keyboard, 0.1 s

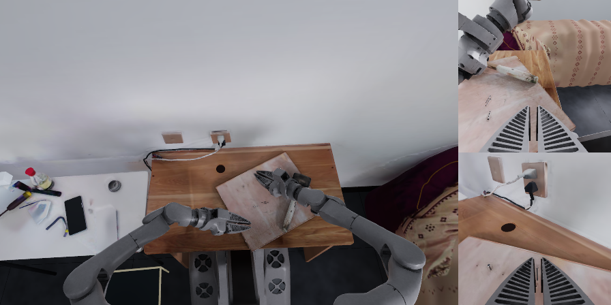R 120 1259 557, -60 54 58, 70 0 72, 10. L 64 1211 308, 84 54 1, 2 0 -100, 11. Camera 1302, -1 88 47, 100 1 0

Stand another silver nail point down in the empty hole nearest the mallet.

R> z2
